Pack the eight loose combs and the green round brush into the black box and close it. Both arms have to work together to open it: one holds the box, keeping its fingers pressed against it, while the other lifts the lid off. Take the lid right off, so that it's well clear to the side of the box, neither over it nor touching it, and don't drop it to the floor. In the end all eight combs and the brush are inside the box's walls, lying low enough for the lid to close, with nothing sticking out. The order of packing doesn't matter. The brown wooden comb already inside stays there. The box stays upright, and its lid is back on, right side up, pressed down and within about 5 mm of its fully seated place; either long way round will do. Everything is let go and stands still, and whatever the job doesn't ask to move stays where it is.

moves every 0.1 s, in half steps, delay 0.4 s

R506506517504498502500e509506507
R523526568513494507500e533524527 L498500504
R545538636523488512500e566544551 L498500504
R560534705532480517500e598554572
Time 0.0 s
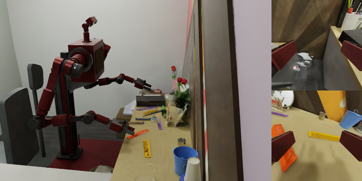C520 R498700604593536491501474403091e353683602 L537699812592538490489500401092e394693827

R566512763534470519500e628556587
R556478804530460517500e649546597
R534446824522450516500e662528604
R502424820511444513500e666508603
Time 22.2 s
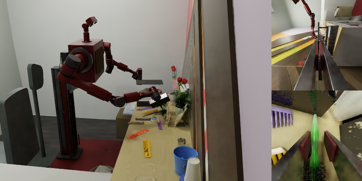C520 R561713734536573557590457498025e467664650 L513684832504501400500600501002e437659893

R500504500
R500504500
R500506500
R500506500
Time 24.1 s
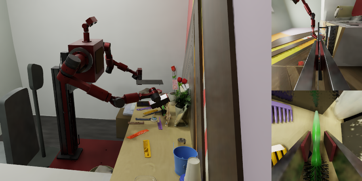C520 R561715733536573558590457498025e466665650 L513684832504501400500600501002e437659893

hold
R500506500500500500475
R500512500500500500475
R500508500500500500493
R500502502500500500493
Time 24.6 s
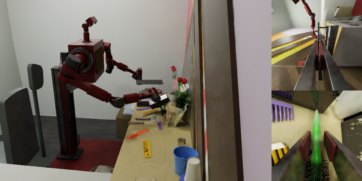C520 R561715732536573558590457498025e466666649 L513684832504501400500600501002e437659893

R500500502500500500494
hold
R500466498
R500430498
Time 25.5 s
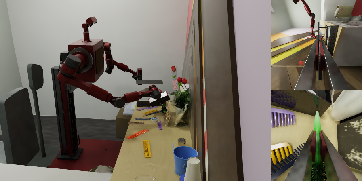C520 R559707732536573557591458496007e466666649 L513684832504501400500600501002e437659893

R433426511513526513494
R433424511513526513494
R433426511514528515494
R433424511513528513494
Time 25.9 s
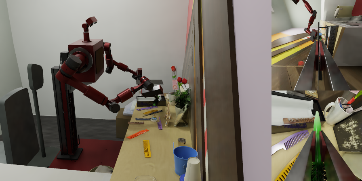C520 R545691733542572556591469472007e457673651 L513684832504501400500600501002e437659893

R433424511513528513494
R463456508509514507494
R490490505
hold
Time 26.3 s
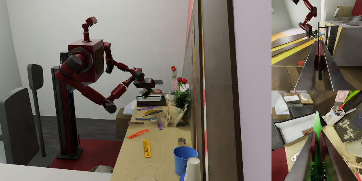C520 R531675735546571554585483450007e450674659 L513684832504501400500600501002e437659893

hold
hold
R504500502500504502494e502498504
R517504506503510506494e503492510
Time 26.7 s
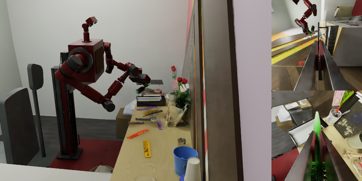C520 R524667737548570553580489441007e447673665 L513684832504501400500600501002e437659893

R532508515509518509494e502488516
R543514524513526513494e503484524
R550522531514532517494e503478532
R552528537514538519494e504472538
R551532543516540520494e502468540
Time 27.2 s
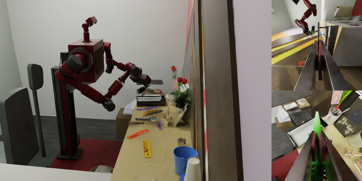C520 R526668737549570552577493437007e447672666 L513684832504501400500600501002e437659893

R545538548518540518494e500466542
R536542553516538518494e498466542
R526546556514536517494e498462542
R514544561516534514494e494464541
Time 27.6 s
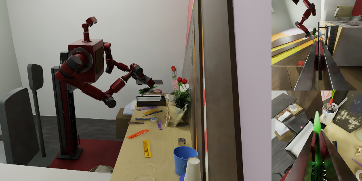C520 R537674744552572546557511419007e448667673 L513684832504501400500600501002e437659893

R503544564513530513494e492464539
R494542561511524511494e492466537
R488536560511520507494e489470533
R484532554511516505494e491474527
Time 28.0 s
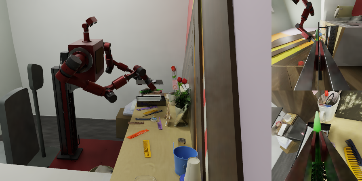C520 R545683755555574539528528408007e448659682 L513684832504501400500600501002e437659893

R481526544509512505494e492480521
R483520532504508504494e496484517
R488510521502504502494e497490510
R495502509e498496504
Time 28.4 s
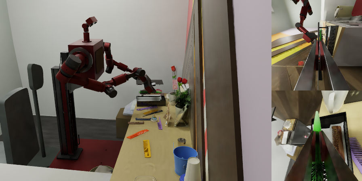C520 R544692768557574536508538408007e446653689 L513684832504501400500600501002e437659893

hold
hold
hold
hold
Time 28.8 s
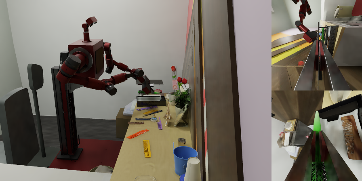C520 R541696774557574535502541409007e445650692 L513684832504501400500600501002e437659893

R502528500e502504496
R500578500e503510492
R498588498e503510490
R498544498e501506494
R500508498
hold
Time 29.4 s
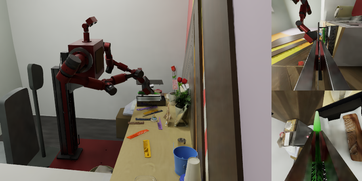C520 R541700775557574536502542409007e445650692 L513684832504501400500600501002e437659893

hold
hold
hold
R500500500500500500516
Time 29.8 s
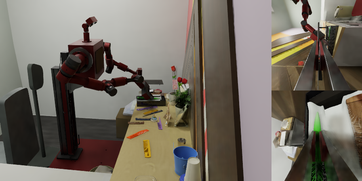C520 R540710774557575535502541409007e446651691 L513684832504501400500600501002e437659893

R500500500500500500516
hold
hold
hold
hold
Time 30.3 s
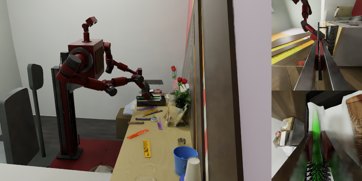C520 R540710774557574535502541409019e446651691 L513684832504501400500600501002e437659893

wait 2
R500458500
R500416500
R474414485
R450426467
R440436462
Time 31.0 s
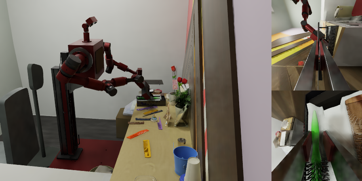C520 R540708774557575535502541409022e445651691 L513684832504501400500600501002e437659893

R440436462
R468464479
R492494497e501508494
Re507506493
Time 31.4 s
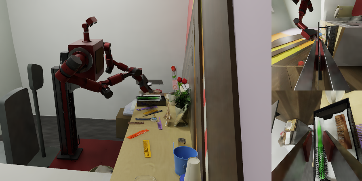C520 R534690769557574535502542409022e437655693 L513684832504501400500600501002e437659893

hold
hold
hold
R504506485e497508494
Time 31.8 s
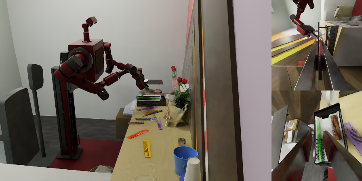C520 R528683766557574535502542409022e431658694 L513684832504501400500600501002e437659893

R512522442494500499500e488524485
R518544387486504497500e473542473
R513566338480506498500e456558462
R497582301474506499500e441566452
R477588283470506501500e428566449
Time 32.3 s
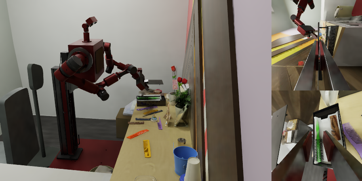C520 R529684763557574535502541409022e430660692 L513684832504501400500600501002e437659893

R457584283466504504500e422558450
R443570303468504503500e425548454
R444550347474502505500e436534463
R460528408482502504500e461518478
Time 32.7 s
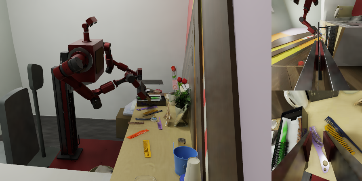C520 R530698726560578520500524403022e420671684 L513684832504501400500600501002e437659893

R484510465494502501500e485508492
R497502494
hold
hold
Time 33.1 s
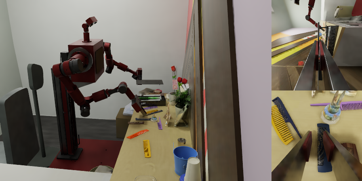C520 R520711690558582502498504400022e407680676 L513684832504501400500600501002e437659893

hold
R500504502500500500530
R500506502500500500530
R500506500500500500506
R500506500
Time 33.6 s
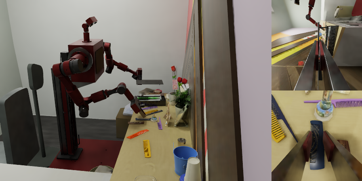C520 R518712686558582499497501400022e405681675 L513684832504501400500600501002e437659893

R500506500
R500504500
R500506500
R500506500
